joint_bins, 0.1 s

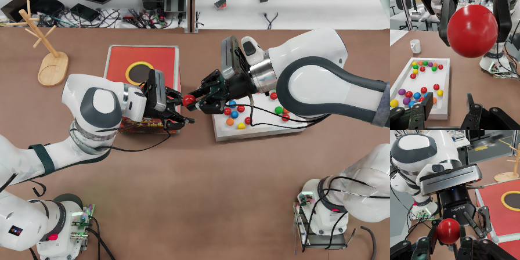R joints 43 -30 14 -138 66 145 -62, 238 -8 480, 0 83 -56, 97 -14 -20, 34. L joints -29 -19 -29 -141 -96 148 104, 257 -5 370, 1 -86 -50, -100 -3 3, 52. Camera -73 23 1027, 38 -5 -92, -9 -100 2

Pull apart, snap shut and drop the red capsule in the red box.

122 126 135 127 128 130 168 1 126 119 136 120 116 117 135 157
